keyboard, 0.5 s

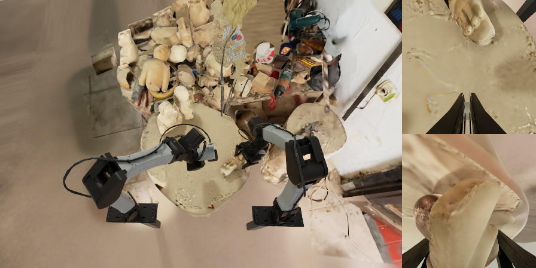R 193 963 357, -41 88 -23, 44 -2 -90, 64. L 15 899 328, 47 88 7, 13 1 -99, 8. Camera 995, 1 89 46, 100 -1 0

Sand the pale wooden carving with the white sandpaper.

R> a23 r4 w19 i10 q7 j5 x11 L> a68 f15 s11 k2 j7 x8
